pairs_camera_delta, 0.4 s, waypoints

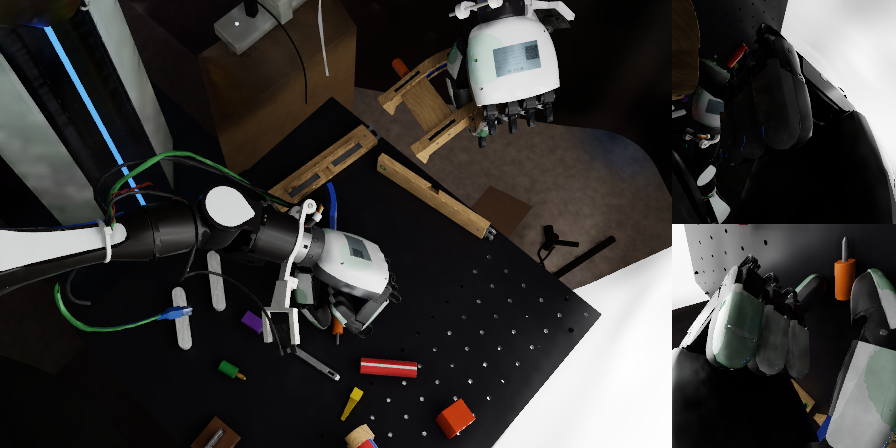R 6 124 930, 1 41 91, -100 -2 2, 23, tips 39 96 69, 39 48 74, 24 75 5, 40 72 -8, 55 70 -20. L 163 -134 868, -40 44 81, 30 89 -34, 14, tips 17 -92 80, 18 -50 80, 14 -73 18, 31 -73 7, 48 -74 -3. Camera 913, 0 -41 -91

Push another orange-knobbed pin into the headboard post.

R: position x=-2 y=+2 z=+5 rotation rx=+0.3 ry=-0.7 rz=+0.0 grip=-20 thumb thumb_x=+0 thumb_y=-7 thumb_z=-2 index index_x=+0 index_y=+6 index_z=-2 | L: position x=+0 y=+0 z=+0 rotation rx=+0.0 ry=+0.0 rz=+0.0 grip=-14 thumb thumb_x=+0 thumb_y=+0 thumb_z=+0
